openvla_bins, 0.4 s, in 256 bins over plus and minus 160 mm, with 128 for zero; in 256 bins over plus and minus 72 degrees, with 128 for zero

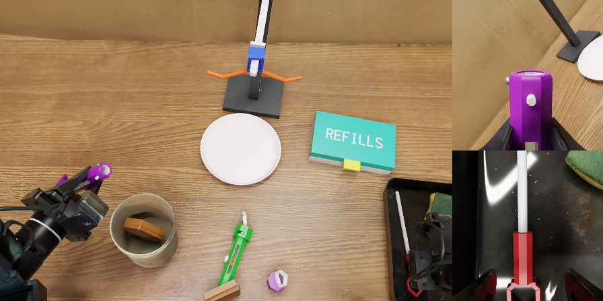R 381 228 810, 0 22 98, 100 2 -1, 51. L -219 45 673, 45 -70 56, 60 70 38, 24. Camera 867, 1 -46 -89

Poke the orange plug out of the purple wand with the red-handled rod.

128 130 137 128 128 128 138 128 128 128 128 128 128 0
